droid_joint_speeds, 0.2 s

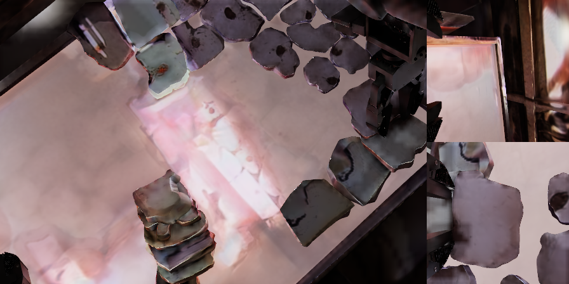R joints -64 -56 93 -55 -73 82 29, 232 -487 51, -45 17 -88, -5 -99 -16, 45. L joints 9 12 1 -125 11 54 -5, 487 228 149, 81 -13 -57, -16 -99 1, 82. Camera 157 14 1157, 23 -20 -95, -65 -76 0

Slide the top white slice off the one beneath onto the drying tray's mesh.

[0.00, 0.12, 0.03, 0.21, 0.13, -0.03, 0.19, 0.46, 0.00, 0.00, 0.00, 0.00, 0.00, 0.00, 0.00, 0.00]
